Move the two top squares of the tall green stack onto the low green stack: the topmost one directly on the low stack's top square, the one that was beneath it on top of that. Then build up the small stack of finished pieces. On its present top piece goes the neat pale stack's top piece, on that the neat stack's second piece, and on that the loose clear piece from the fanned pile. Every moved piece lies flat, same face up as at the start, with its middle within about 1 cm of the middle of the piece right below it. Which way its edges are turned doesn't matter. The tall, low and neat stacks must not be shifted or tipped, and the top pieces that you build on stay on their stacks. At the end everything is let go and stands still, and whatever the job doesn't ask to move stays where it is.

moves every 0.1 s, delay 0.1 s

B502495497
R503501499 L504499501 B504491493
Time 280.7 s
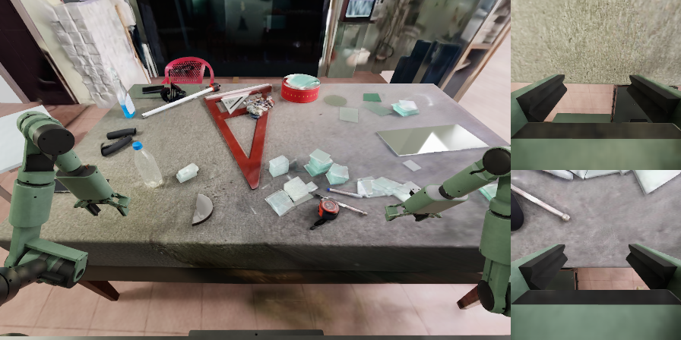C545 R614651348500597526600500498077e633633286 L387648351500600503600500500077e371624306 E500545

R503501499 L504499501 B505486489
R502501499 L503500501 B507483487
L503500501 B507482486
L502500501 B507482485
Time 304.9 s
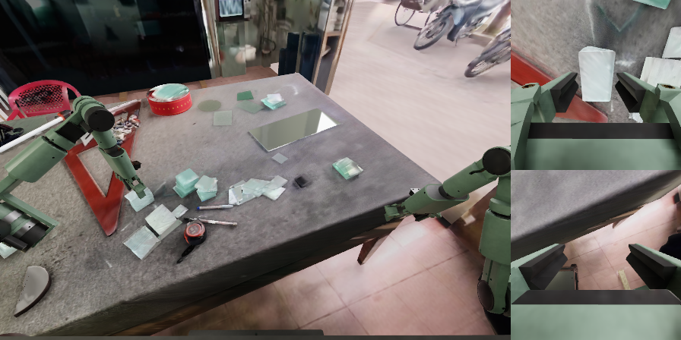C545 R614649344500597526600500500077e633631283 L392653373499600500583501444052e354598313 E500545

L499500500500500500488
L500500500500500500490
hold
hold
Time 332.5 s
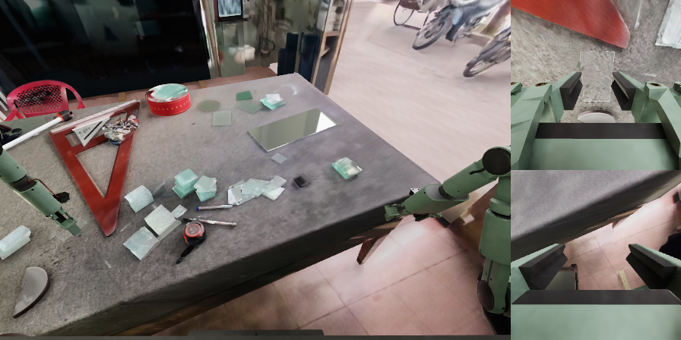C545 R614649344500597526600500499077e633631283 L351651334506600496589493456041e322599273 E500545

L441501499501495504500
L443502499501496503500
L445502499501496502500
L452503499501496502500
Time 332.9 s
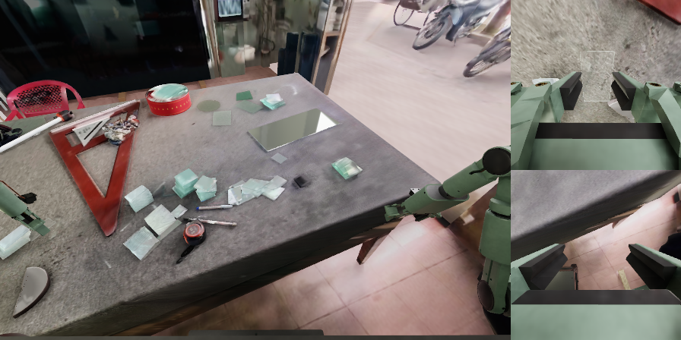C545 R614649344500597526600500499077e633631283 L326651334502600498592497460041e316593265 E500545

L459503499501497502500e495496490
L467503499e497498494
L474503500501498501500
L483502500
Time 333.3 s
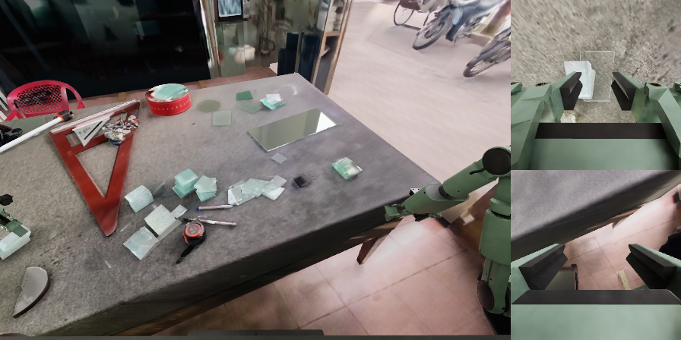C545 R614649344500597526600500499077e633631283 L313653334500600499593500463041e314591261 E500545

L489502500
L494501500
hold
hold
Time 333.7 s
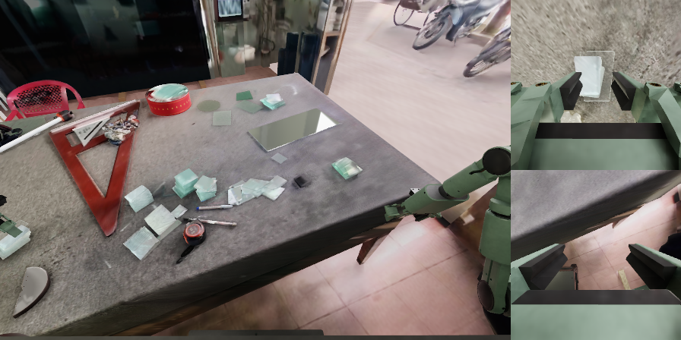C545 R614649344500597526600500499077e633631283 L309653333499600500593500464041e313590260 E500545

hold
L497502500
L493504500
L492509500
L491513500
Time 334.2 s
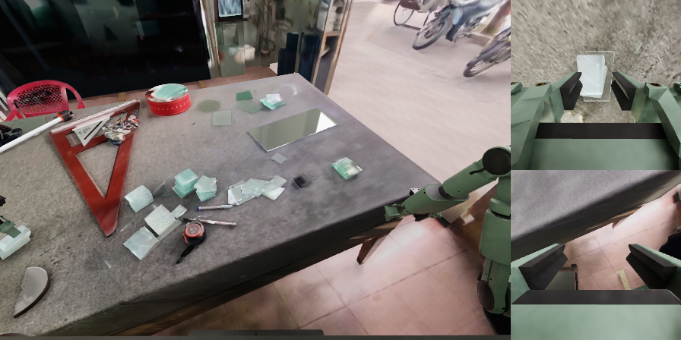C545 R614649344500597526600500499077e633631283 L307655334499600500593500464041e313590260 E500545

L494513500
L499512500
L500508500
L500505500
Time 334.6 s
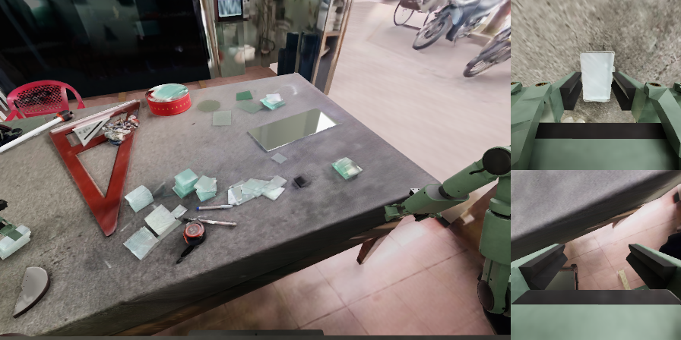C545 R614649344500597526600500499077e633631283 L305660334499600500593501464041e313592259 E500545

L500502500
hold
hold
hold
L500500500500500500514
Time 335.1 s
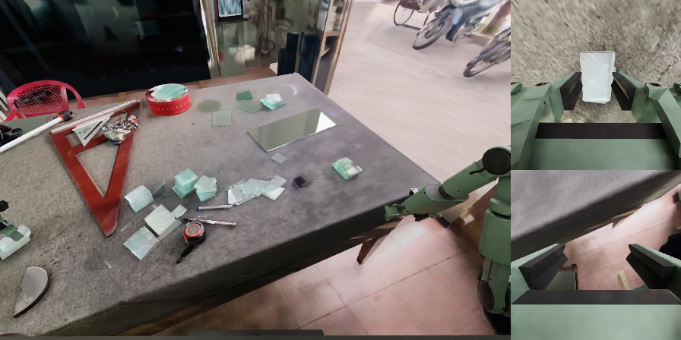C545 R614649344500597526600500499077e633631283 L305660334499600500593501464041e314592259 E500545

L500500500500500500513
L500500500500500500510
hold
hold
